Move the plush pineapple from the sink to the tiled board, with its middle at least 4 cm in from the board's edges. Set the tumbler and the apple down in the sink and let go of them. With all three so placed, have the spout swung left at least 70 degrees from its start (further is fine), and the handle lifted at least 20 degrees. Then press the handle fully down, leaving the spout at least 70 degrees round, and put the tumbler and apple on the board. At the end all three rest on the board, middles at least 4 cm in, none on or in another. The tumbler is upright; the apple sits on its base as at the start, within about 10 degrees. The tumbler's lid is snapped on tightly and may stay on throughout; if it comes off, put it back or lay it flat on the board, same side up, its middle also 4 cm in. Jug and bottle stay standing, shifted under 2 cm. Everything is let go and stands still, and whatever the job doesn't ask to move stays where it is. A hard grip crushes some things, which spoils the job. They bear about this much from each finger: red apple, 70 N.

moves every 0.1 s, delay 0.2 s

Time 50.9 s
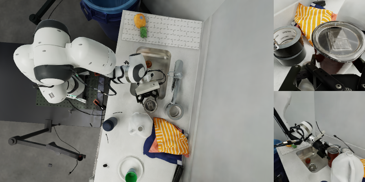C586 R523755243526553419405501470082e432628292

hold
hold
R501502499
R502502499
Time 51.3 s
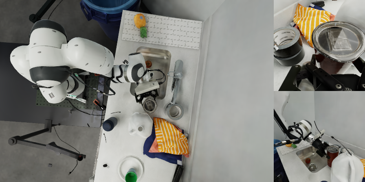C586 R522753243526553419405500470082e430626290

R502502500
R502501500
R502501500
R502501500
R502501500
R502501500
R504502507
R506502514499499500490
R508503523499498500490
R510503529499497499490
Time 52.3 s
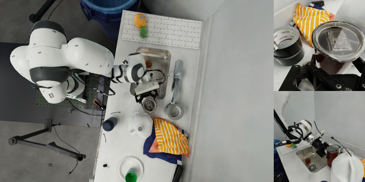C586 R521753244525554420405500470082e430626290

R512503536499497499490
R514504540498497500490
R515504543498497500490
R516505545498496500490
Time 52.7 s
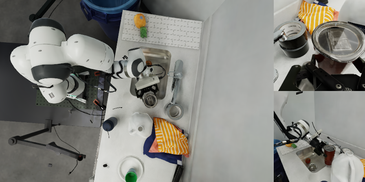C586 R523754253528554421406500467082e430627292

R515509541498496500490
R515513536498497500490
R513520527498498500490
R513525521498498499490
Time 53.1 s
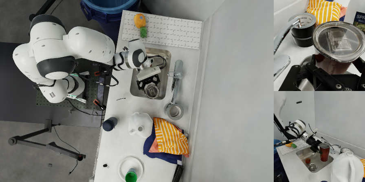C586 R526755266532555422407500462082e431629297

R511533512
R510540507
R510547503
R510551502
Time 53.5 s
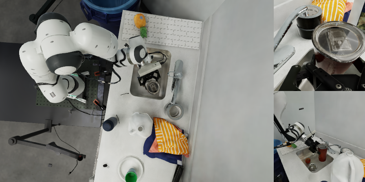C586 R528760272533554423408498460082e435632301

R511553501
R512554501500499497490
R512553501500499497490
R512550501500498497490
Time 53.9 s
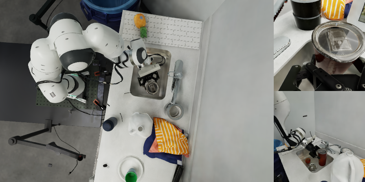C586 R527775273531554422408497461082e442641306

R512538500501498496490
R512533500501498496490
R511528500501498496490
R510525501501498496490
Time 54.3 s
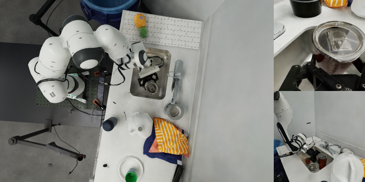C586 R527786273531554421408496462082e448650309

R509520501501498496490
R508519501501498497490
R508517500501498497490
R508516500501498497490
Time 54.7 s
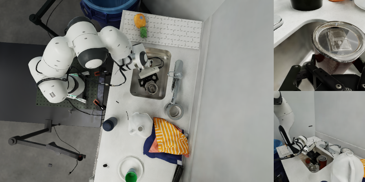C586 R528793273531553421408497462082e451655311

R508516500501498497490
R507513500501498497490
R507514500501498497490
R507514500501498496490
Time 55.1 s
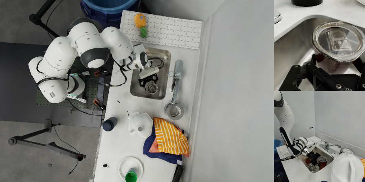C586 R528796273531553421408497462082e453657311

R507513500501498496490
R506511500501498497490
R506509500501498497490
R506507500501498497490
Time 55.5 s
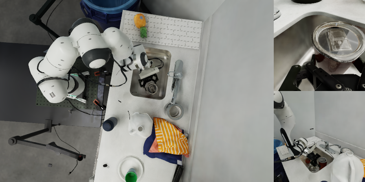C586 R529798273531553421408497462082e453659312

R506506500501498497490
R506505500501498497490
R505505500
R503503499
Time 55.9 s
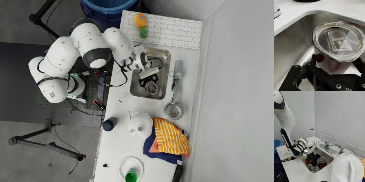C586 R529799273532553421408498461082e454660312

R502502500
hold
hold
hold
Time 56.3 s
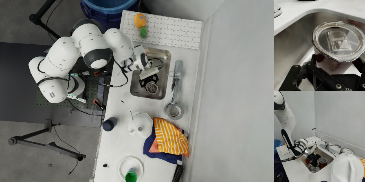C586 R530800273534553422408499460082e454661312

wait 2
R499500500500500500514
R499500500500500500506
R499500500500500500506
R499500500
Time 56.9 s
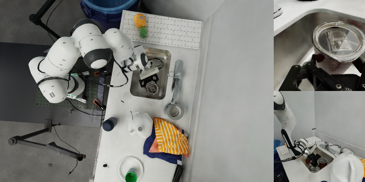C586 R530800273534553422408500460084e454661312

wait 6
R497499503
R495498506
R492495511
R489491515
R487484517
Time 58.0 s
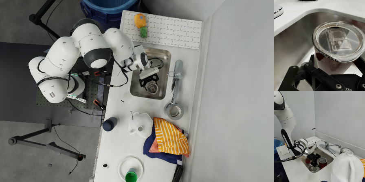C586 R530800274534553422409500459087e454661312

R484476519
R483465517500503501500
R482458516500504501500
R483451511500504502500
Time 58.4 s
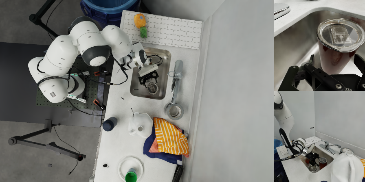C586 R530798279537553423410501457087e452659314

R484447508500503503500
R486445503502504504495
R487444499504504504495
R490445494507506505487
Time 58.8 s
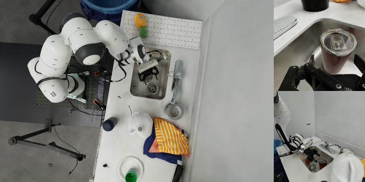C586 R529787284537552423409504458087e447651313

R493447489510507505491
R498450484514509505479
R502453482518509505486
R504455481521509505475
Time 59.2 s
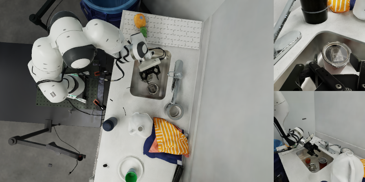C586 R531772283534557425407506463071e441640307

R506456481523509504485
R506457482524509504472
R507458484524509503481
R508459486523508503474
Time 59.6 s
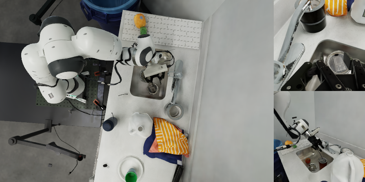C586 R536759277526571434404511474045e436632296

R510459487523508502484
R515463487523507502470
R519466486523507502480
R523474483523507502488
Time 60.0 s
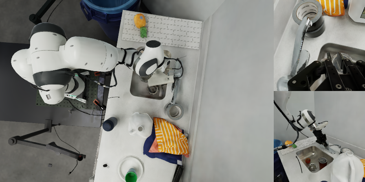C586 R540748271519584449402515488016e431626287

R527480481523507501500
R531488479523506501500
R535494477522506501500
R539501477521505501500
